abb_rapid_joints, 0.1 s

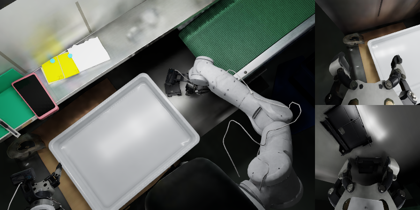R joints -53 -46 52 -75 -47 -23 72, 441 -357 12, 13 4 -99, 64 -76 5, 98. L joints 88 -76 -112 -118 58 -24 -64, 456 342 230, 79 -21 -58, -25 -97 1, 120. Camera 204 3 1305, 19 -13 -97, -58 -81 0
T_ROB_R: MoveAbsJ [-52.9,-45.8,51.9,-74.9,-47.4,-23.4,72.0], vmax, fine, tool0;
T_ROB_R: g_MoveTo 97.6;
T_ROB_L: MoveAbsJ [88.2,-76.1,-111.6,-118.2,57.9,-24.0,-64.2], vmax, fine, tool0;
T_ROB_L: g_MoveTo 120.2;

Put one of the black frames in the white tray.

T_ROB_R: MoveAbsJ [-53.0,-46.1,51.7,-74.1,-47.8,-23.5,71.2], vmax, fine, tool0;
T_ROB_R: g_MoveTo 97.5;
